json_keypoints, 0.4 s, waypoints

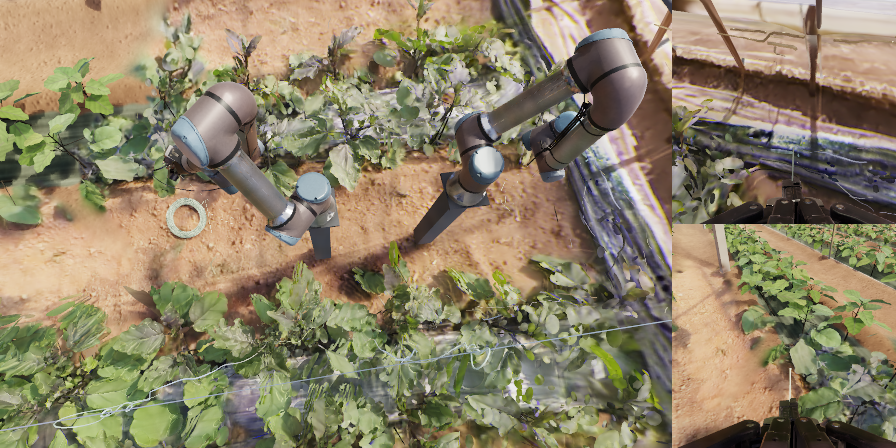R -231 -844 871, -31 -71 -63, -92 40 0, 1. L -190 838 841, -26 72 -65, 94 34 0, 1. Camera 475 -292 2102, -30 4 -95, 14 99 0
{"right": {"points": [-194.5, -758.0, 946.7, -221.5, -847.8, 871.1, -240.7, -839.5, 871.0]}, "left": {"points": [-159.6, 752.1, 918.8, -180.4, 841.7, 841.1, -200.1, 834.7, 841.1]}}

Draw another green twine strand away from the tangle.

{"right": {"points": [-189.6, -753.4, 783.7, -205.4, -813.7, 680.7, -223.4, -805.0, 680.2]}, "left": {"points": [-161.3, 750.2, 747.6, -174.8, 810.8, 644.5, -193.6, 802.6, 644.1]}}
